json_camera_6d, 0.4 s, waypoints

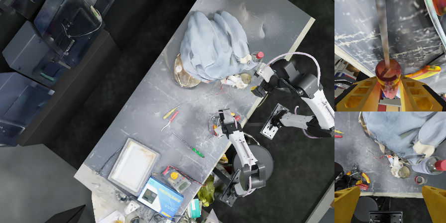R 432 -148 1069, -38 -17 91, 55 -83 7, 94. L 376 65 1323, 37 -10 92, -59 -79 15, 26. Camera 1356, 0 -6 -100
{"right": {"position": [0.432, -0.148, 1.069], "rotation": [-0.742, -0.529, -0.412, 0.553, -0.830, 0.071], "gripper": 0.094}, "left": {"position": [0.376, 0.065, 1.323], "rotation": [-0.717, 0.599, 0.357, -0.588, -0.794, 0.153], "gripper": 0.026}}

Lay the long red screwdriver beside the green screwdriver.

{"right": {"position": [0.431, -0.148, 1.069], "rotation": [-0.741, -0.529, -0.413, 0.553, -0.830, 0.071], "gripper": 0.094}, "left": {"position": [0.295, 0.121, 1.279], "rotation": [-0.942, 0.255, 0.220, -0.261, -0.965, 0.001], "gripper": 0.000}}
